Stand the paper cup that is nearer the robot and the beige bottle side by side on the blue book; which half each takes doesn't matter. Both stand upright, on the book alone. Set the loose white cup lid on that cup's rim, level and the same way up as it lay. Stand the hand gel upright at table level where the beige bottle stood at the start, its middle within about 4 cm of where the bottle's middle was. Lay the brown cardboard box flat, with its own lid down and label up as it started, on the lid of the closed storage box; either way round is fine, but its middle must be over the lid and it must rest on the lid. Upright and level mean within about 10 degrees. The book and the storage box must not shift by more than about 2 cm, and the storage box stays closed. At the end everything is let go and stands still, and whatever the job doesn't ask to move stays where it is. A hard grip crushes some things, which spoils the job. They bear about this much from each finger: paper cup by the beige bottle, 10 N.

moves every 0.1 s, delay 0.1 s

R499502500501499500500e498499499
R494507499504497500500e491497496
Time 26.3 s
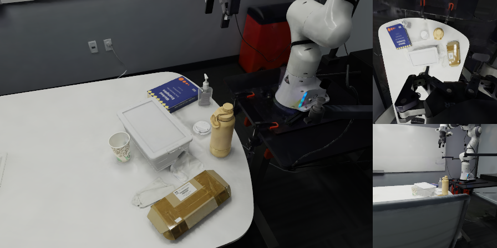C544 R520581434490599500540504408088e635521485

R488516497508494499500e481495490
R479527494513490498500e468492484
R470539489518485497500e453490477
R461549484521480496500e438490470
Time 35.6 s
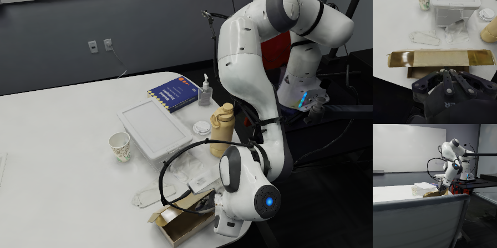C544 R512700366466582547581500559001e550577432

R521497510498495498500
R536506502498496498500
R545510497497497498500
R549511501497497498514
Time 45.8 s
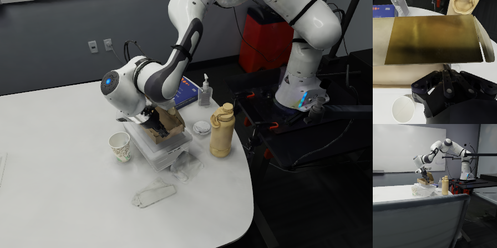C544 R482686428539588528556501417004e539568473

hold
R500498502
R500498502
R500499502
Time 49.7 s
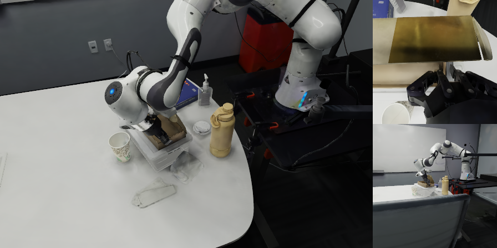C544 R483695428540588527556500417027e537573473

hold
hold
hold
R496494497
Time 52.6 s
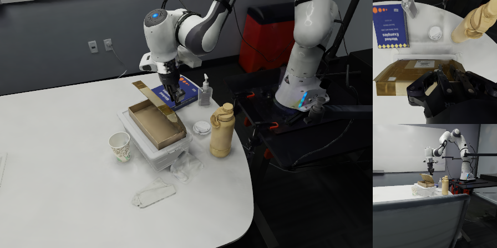C544 R490665449513598512556503417027e568534490

R457532471497501498500
R460536475498501498500
R467535481499501497500
R472533485
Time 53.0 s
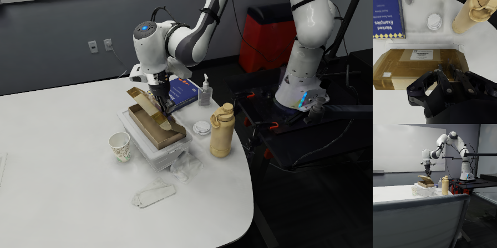C544 R481673442512599510556502417027e558542490

R477529488
R479525491
R482521493
R484518494
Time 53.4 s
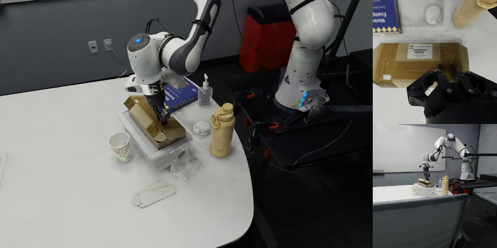C544 R477680439513599509556500417027e551549490

R485516495
R486515496
R487511496
R488509497
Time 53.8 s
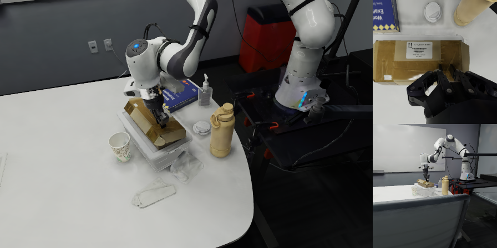C544 R476684438513599509556500417027e549552489

R488506497
R489505497
R489505497
R489505497
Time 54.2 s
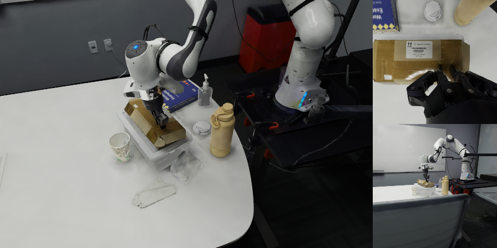C544 R476684438514599509556500417027e548552489

R490505498
R492503499
R494501500
R497499501
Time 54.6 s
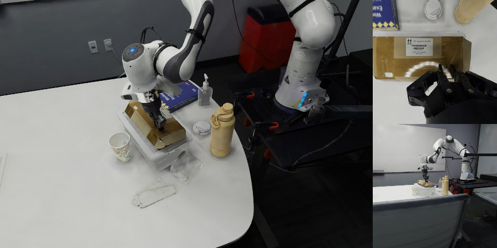C544 R474686437514599510556500417027e547555488

R499498501
R501498501
R502498501
R502498500
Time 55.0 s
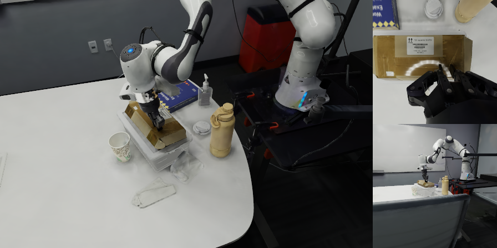C544 R473686437514598510556500417027e546555488

R502498500
R502498501
R502498501
R502498501
R502498501
R502498501
R502498501
R502498501
R502498501
R502499501
R502499500
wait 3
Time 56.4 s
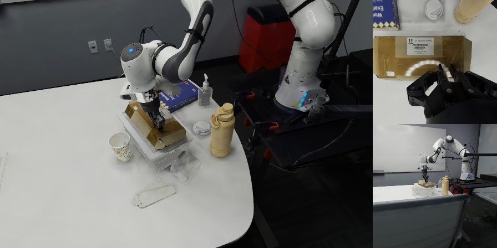C544 R473686437514598510556501417027e546555488

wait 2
R498493499
R496486499
R481481494500499502504
R467478489501497504500
R449485483502494509513
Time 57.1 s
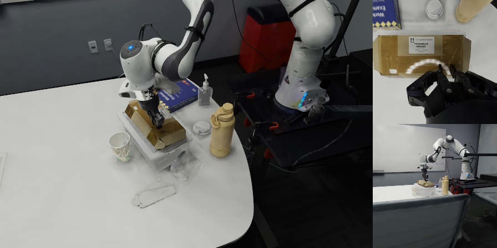C544 R471682437512599510556501417029e547554488

R437494478504491512510
R432512475504490515511
R430528473504489515500
R442545477502491513500
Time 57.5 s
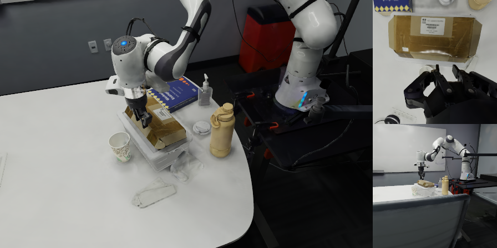C544 R459677433501599514561511422041e546555483

R453555482501493511500
R468552488499496508500
R477543492499499506500
R483528493499500504500
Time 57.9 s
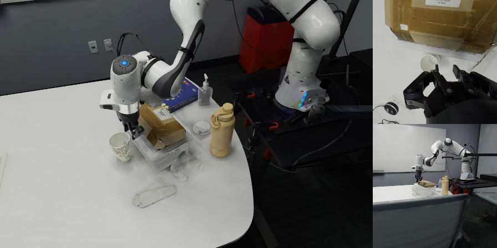C544 R447688429488598517567520429044e540565478

R485516494499501503500
R486509493499501503500
R487508494499501503500
R489509494
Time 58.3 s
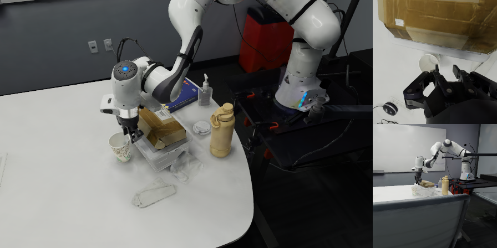C544 R445692429487598516567521429044e539568478

R490510494
R492509495
R494508496
R496505498
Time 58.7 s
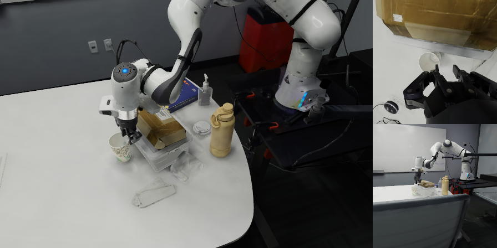C544 R444693428485598516567522429044e538569477

R498502500
R499499501
R500498501
R501497501
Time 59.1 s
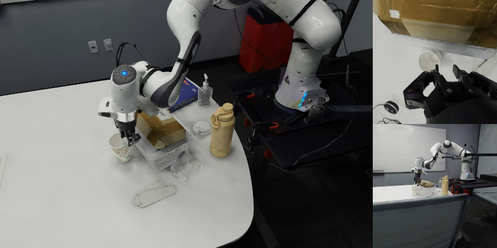C544 R442694427485598516566522428044e538571476

R502498500
R502498500
R502498500
R502498500
R502498500
R502498500
R502498500
R502498501
R502498501
R502498501
R502499501
R502499501
R503500501
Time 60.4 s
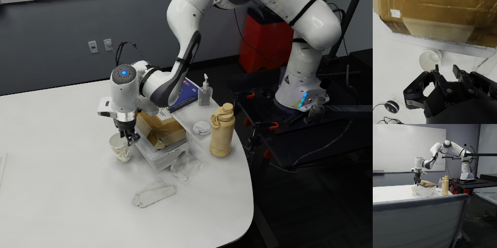C544 R442694427484598516566522428044e538571476

R503500501
R499507503
R494514506
R489524508
R484535510
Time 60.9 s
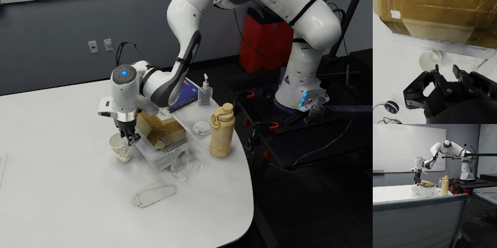C544 R442695428485597516566522428044e537572476

R482539507
R481540504
R482535500
R483529498
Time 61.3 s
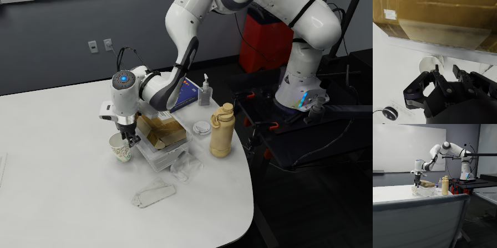C544 R442702432486598517566522428044e536576476

R484521496
R485514496
R486510496
R487509497
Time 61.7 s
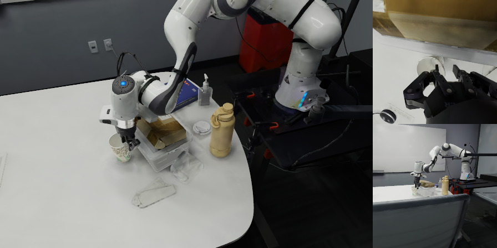C544 R441706432486598516566521428044e535580476

R488509498500498501465
R489510498500498501465
R490509498500499501468
R492507499500500501478
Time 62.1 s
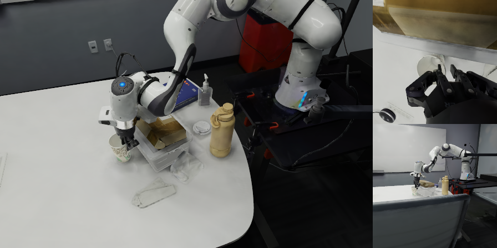C544 R439707431486598516567522428026e535582475

R494503499500500501488
R496500500
R498498500
R500497501
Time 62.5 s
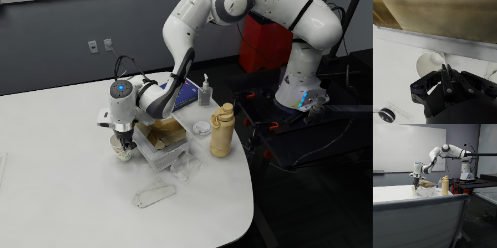C544 R437709431485598516566522429009e534584474

R502498501
R502498500
R503498500
R503498500
R503498501
R503498501
R502498501
R503498501
R503498501
R503498501
R502498501
R502498501
R501499501
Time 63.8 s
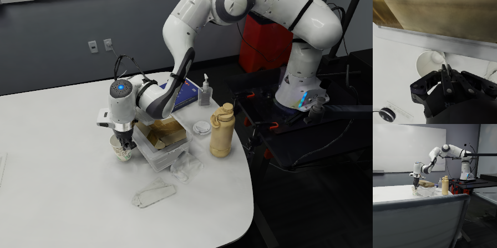C544 R437709431485597516567522429009e534584474

hold
hold
hold
hold
hold
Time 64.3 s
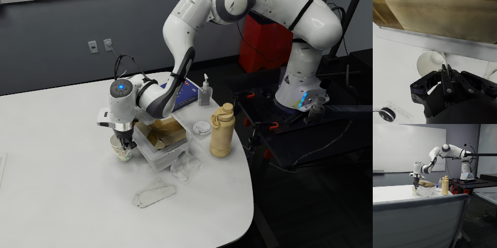C544 R438708431485597516567522429009e534584474

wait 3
R497500504
R493500508
R488499512
R484498515
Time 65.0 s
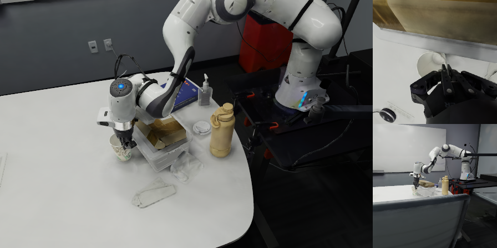C544 R437708432485597516566522428009e534584475

R484493512
R486488508
R490480503
R494472499
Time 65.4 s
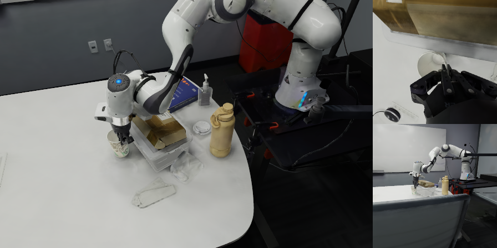C544 R434706436484597517565523428009e534583477

R497461498
R501453498499499497500
R504447499500499497500
R507444501500499496500
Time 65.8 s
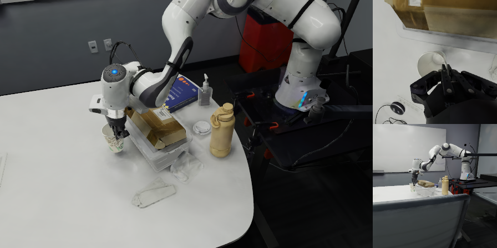C544 R431696436482597516565524428009e535578477

R509441502500498496500
R510440502500498496500
R512437504500498496500
R513436507500498496500
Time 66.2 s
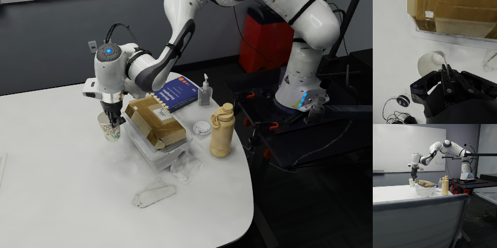C544 R430679436482597516565524427009e539569479

R518436514500498497500
R522437520500498497500
R530445531500498497500
R536451539501498496500
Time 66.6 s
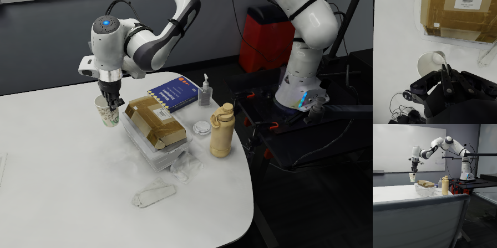C544 R432660439482597516565524427009e545557483

R542464547501499496500
R546474551500501497500
R548486553500502497500
R548494552499503498500
